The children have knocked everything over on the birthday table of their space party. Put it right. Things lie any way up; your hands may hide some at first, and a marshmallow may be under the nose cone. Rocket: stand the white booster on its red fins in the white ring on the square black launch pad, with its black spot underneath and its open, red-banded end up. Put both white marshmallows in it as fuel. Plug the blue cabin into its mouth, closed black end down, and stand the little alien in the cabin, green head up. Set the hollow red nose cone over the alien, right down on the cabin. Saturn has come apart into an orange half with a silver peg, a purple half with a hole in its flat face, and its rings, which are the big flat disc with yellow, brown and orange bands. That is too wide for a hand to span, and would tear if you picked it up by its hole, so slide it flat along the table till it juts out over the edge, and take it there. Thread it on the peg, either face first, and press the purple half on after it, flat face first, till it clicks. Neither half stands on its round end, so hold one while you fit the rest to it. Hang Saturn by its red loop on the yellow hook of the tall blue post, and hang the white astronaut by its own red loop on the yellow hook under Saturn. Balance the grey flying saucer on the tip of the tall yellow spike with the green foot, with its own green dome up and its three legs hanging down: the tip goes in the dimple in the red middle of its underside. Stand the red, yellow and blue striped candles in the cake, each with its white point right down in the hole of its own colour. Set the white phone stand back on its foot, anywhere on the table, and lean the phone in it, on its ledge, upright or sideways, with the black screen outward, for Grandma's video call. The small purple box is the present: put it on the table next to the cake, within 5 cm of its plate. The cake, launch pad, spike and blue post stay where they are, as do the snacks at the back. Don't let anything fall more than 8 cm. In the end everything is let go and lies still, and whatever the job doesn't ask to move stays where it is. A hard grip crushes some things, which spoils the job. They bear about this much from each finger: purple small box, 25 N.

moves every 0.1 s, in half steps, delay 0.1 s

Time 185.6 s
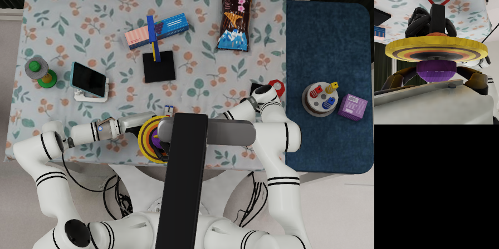C579 R482815299425548546446498416056e552756290 L482835299568500426574501568019e413774286

R500522498
R500522498
R502520498
R502522500498500496490
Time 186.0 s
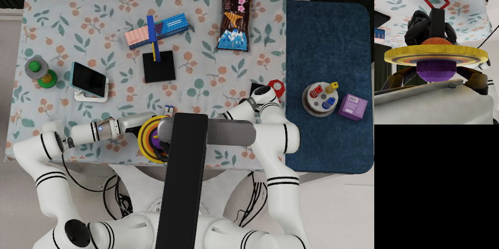C579 R482817299425548546446498416056e552758290 L482835299568500426574501568019e413774286

R504526500496500494490
R506528500 L502496500
R508532498 L502496500
R508534498498502494490 L502494500
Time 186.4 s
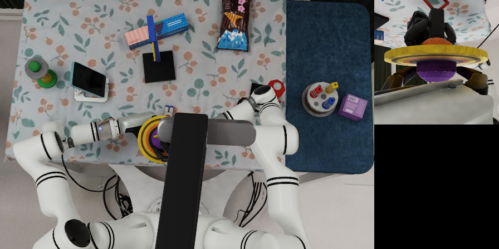C579 R481817299425548545447496415056e553761289 L481836299568501426574501568019e413774286

R508538498498502494490 L502494500
R500500500500500500490 L502492500
R500500500500500500490 L502492500
R500506500 L502496500
